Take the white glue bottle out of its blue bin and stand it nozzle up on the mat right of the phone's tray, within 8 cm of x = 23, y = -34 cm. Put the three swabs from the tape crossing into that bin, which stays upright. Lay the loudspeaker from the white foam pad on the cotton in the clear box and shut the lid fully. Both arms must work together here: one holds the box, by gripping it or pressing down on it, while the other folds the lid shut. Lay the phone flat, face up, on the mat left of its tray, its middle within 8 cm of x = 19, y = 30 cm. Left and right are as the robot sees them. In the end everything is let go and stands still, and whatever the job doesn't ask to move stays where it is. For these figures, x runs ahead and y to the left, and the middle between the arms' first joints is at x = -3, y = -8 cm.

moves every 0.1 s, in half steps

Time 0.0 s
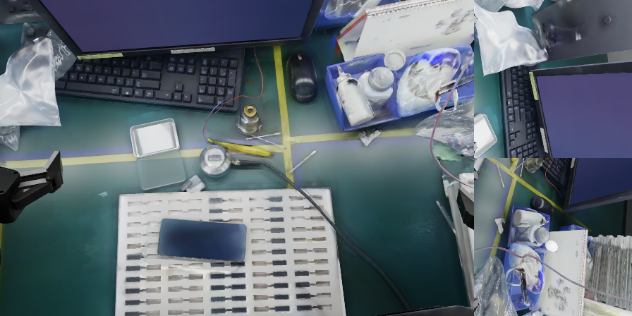C576 R587656285470559575593501537107e595624163 L424654296513558581599502483107e433645178

R485512511496502502494
R473526521490504506494
R444540539486502509484e539552570
R429554555481504511487e531572600
R419564560477504513479
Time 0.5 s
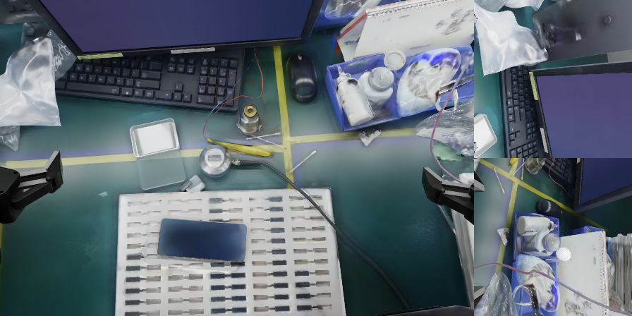C576 R577667292470568567594511531089e598635177 L424654296513558581599502483107e433645178

R415562566479506515485
R414560572477504513478
R416562572473502511485e453562642
R432550573472494501484e508530659
R455548570468488490491
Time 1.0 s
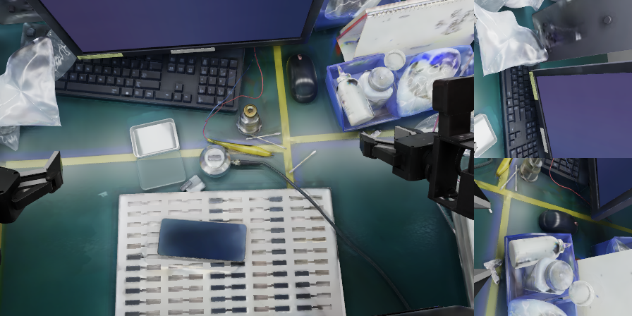C576 R558683307466580549594524525062e593650211 L424654296513558581599502483107e433645178

R485540567467484478491e588464676
R497534562467478474495e578446678
R507528556469478472495e554438663
R510520551475482477500
R501508526486490489500
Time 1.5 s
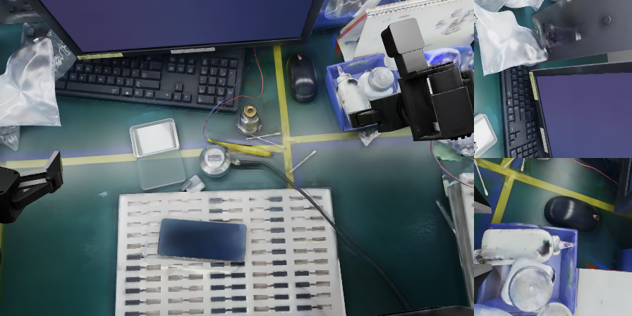C576 R557691318476594524593515535054e605640245 L424654296513558581599502483107e433645178

R501500512
hold
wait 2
R502510502490500494500
R502520502483498489500
R500528506477496487500e497462562
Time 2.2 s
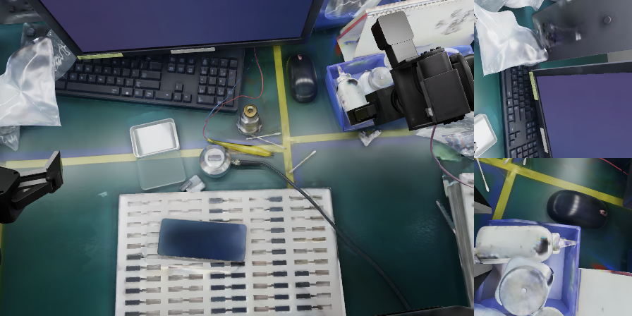C576 R557693319481597514593513535053e604636253 L424654296513558581599502483107e433645178

R502528506475496485500e491458570
R506530508479498485500
R502532508484498489500
R496526504492498496500
R496518504e509480514
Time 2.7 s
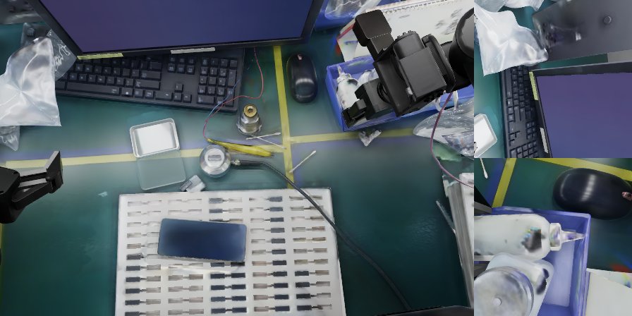C576 R557701321489599500593511535053e600631264 L424654296513558581599502483107e433645178

R496510502500500502476e516482509
R506502502500498498476
R500500500500500498484
R500500500500500500484
R498500500500500500484
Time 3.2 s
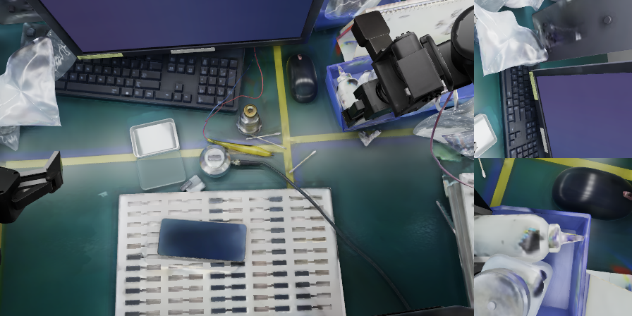C576 R557702321489599499593510535047e602628265 L424654296513558581599502483107e433645178

hold
hold
hold
hold
R498488498
R498476494
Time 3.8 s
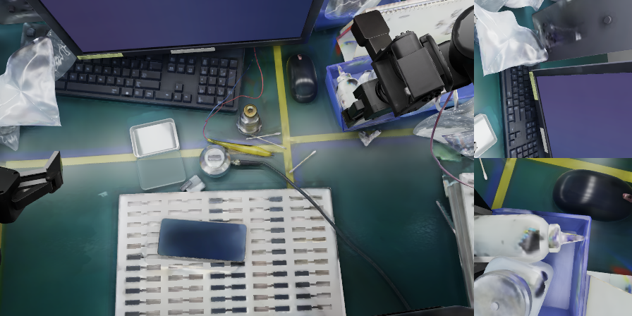C576 R557700320489599499593510535047e604628263 L424654296513558581599502483107e433645178

R505460476508502502490
R510452460516504503490e583486448
R521466447532510506490e607490399
R527478439548512506490
R525494431550516506490
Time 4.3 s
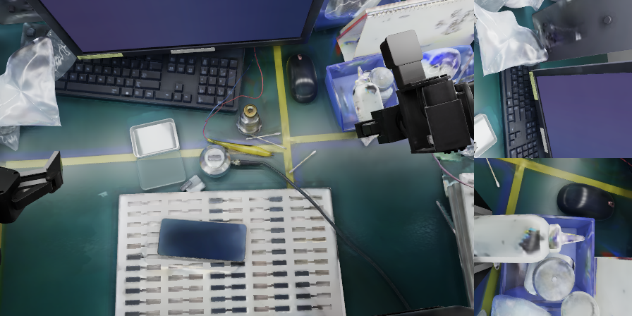C576 R560691313486596524595506529047e620628246 L424654296513558581599502483107e433645178

R523504433548518504490
R521514435548520502490
R521520433546520502490
R519524431544520504490
R521526433544522504490
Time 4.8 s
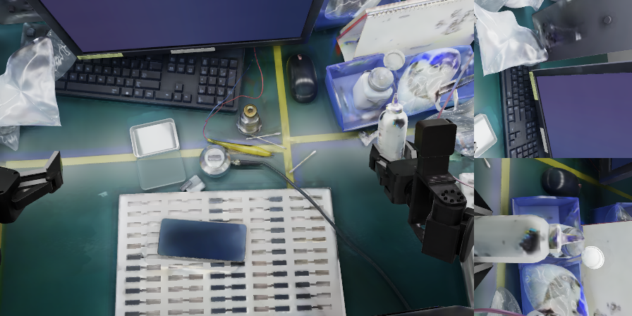C576 R567692303494572569599498511047e630624211 L424654296513558581599502483107e433645178

R517532433542524504490e454518376
R519538433542524502490e433530385
R517552443540520502490
R512566453538514502490
R507564470528506499490
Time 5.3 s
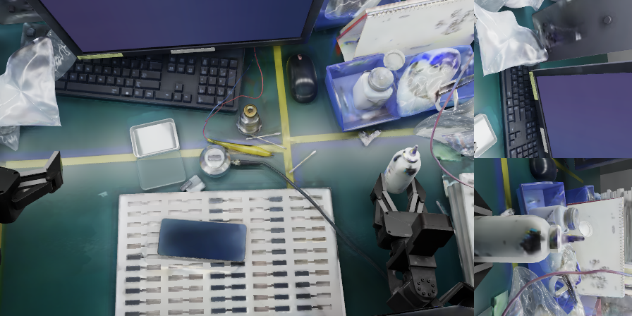C576 R571701290507535593600500493047e613633187 L424654296513558581599502483107e433645178

R503558486518502499490
R502528500510500498490
R500510502
R500496504
R500498502
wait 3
R500502502
